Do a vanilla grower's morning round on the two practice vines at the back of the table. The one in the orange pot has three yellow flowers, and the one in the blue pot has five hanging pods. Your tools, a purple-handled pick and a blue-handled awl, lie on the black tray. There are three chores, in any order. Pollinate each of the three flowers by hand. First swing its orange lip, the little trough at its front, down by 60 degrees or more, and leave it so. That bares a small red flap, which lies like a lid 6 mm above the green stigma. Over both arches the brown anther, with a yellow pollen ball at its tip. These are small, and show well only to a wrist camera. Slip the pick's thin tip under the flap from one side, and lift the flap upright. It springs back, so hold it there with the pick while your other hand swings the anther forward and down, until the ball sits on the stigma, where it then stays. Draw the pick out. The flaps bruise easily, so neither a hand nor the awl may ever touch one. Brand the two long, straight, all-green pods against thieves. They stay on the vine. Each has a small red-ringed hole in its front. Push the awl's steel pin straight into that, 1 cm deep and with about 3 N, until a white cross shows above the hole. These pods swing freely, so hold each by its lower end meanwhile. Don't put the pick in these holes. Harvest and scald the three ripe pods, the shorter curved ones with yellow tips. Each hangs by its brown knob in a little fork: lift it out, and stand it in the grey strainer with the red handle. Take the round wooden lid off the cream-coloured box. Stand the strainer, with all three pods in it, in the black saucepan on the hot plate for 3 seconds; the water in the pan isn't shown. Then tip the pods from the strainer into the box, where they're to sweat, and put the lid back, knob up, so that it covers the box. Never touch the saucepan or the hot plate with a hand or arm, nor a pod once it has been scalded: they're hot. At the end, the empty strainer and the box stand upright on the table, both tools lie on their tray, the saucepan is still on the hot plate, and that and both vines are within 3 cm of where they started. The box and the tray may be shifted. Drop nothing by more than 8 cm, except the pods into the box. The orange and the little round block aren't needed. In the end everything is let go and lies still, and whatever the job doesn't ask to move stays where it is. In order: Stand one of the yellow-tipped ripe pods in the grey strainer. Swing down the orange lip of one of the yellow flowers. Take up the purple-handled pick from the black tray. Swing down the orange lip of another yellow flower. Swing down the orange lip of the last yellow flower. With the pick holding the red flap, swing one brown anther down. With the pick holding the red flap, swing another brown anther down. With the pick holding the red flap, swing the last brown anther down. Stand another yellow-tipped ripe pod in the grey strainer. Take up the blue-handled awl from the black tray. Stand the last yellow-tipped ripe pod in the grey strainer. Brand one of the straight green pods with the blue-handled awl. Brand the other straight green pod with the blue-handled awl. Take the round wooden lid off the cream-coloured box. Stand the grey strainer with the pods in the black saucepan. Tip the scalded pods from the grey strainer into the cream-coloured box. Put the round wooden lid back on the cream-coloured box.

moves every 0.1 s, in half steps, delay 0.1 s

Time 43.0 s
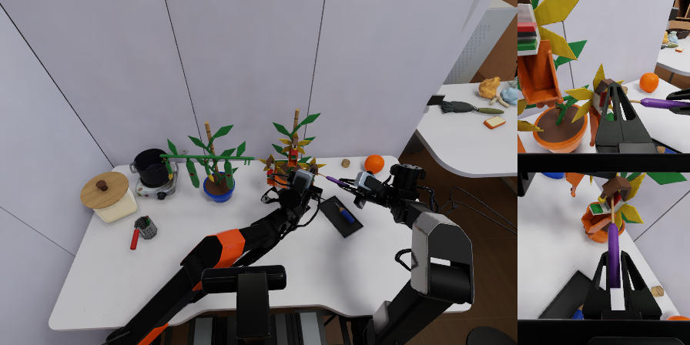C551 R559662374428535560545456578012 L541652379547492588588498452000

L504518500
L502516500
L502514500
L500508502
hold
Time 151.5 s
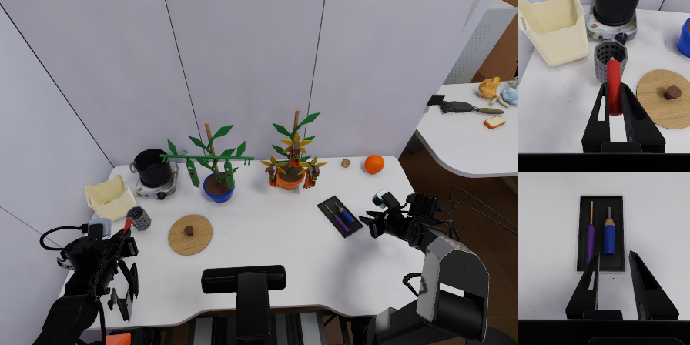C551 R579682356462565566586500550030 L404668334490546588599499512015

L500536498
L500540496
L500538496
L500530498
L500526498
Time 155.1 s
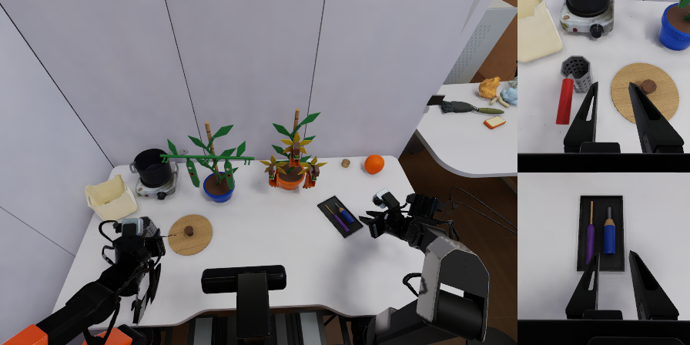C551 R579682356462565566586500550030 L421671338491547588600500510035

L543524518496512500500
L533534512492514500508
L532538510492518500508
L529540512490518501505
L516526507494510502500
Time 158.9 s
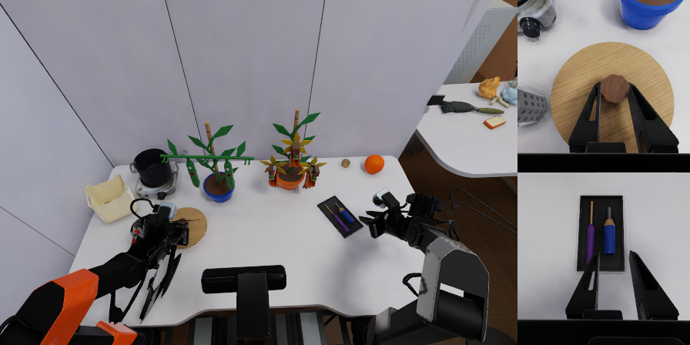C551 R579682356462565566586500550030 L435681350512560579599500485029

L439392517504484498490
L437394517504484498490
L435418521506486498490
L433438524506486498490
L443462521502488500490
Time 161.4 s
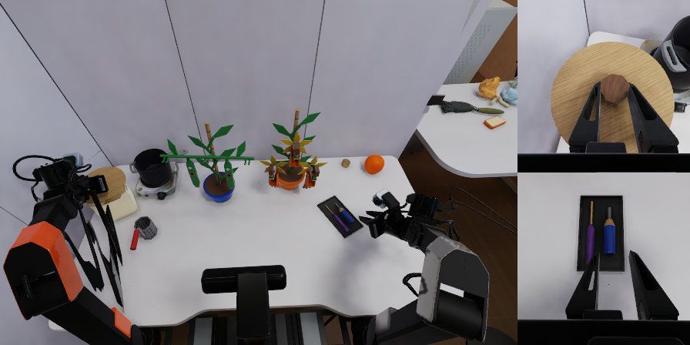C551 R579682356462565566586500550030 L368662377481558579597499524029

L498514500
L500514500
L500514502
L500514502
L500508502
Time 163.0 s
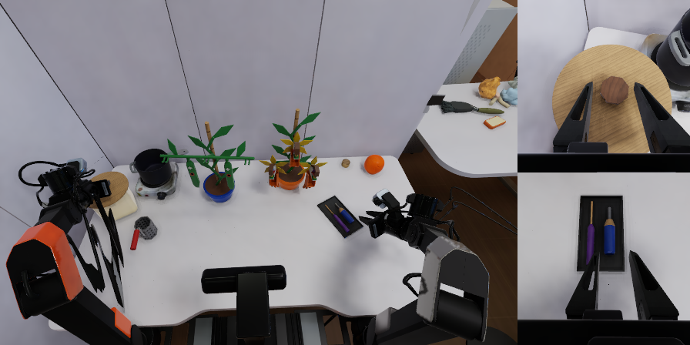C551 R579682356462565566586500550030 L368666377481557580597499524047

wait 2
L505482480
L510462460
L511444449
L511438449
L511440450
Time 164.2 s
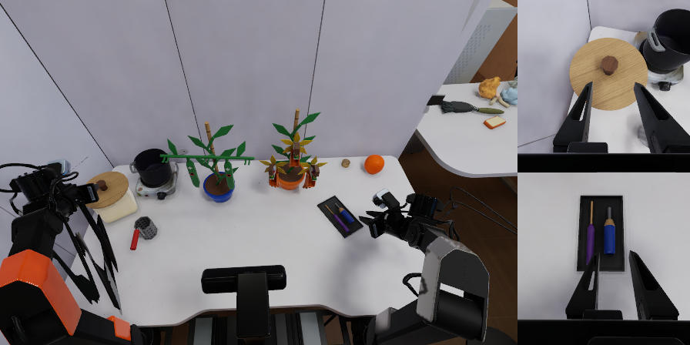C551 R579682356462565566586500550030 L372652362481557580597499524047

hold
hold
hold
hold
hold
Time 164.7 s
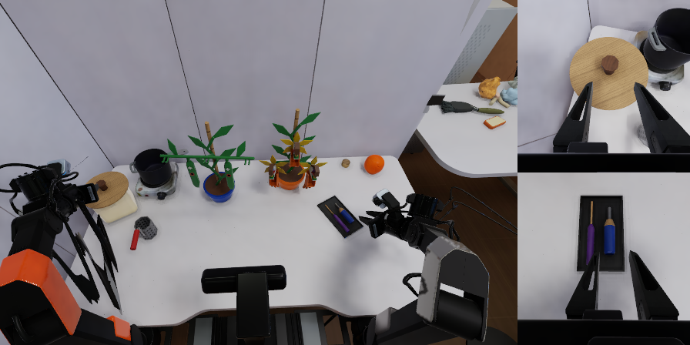C551 R579682356462565566586500550030 L372652362481557580597499524047

hold
hold
hold
hold
hold
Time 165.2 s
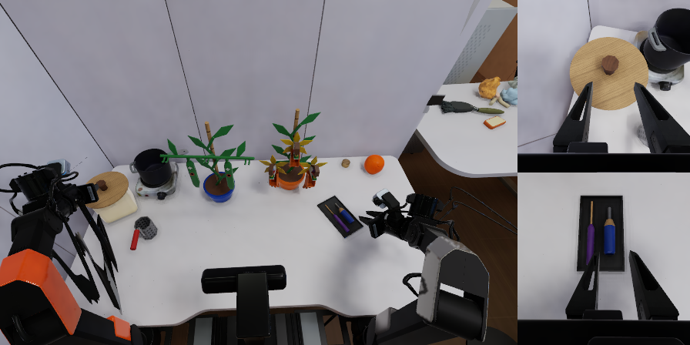C551 R579682356462565566586500550030 L372652362481557580597499524047

hold
hold
hold
hold
hold
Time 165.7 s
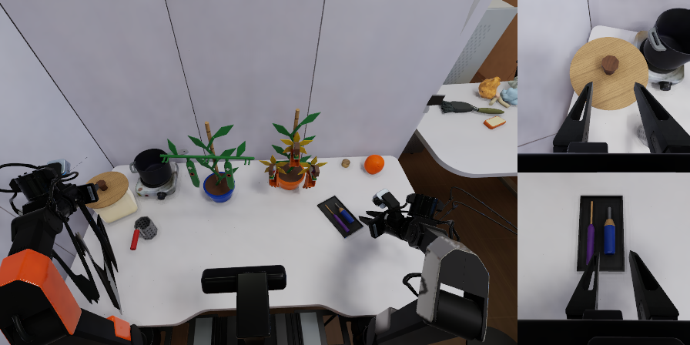C551 R579682356462565566586500550030 L372652362481557580597499524047

done
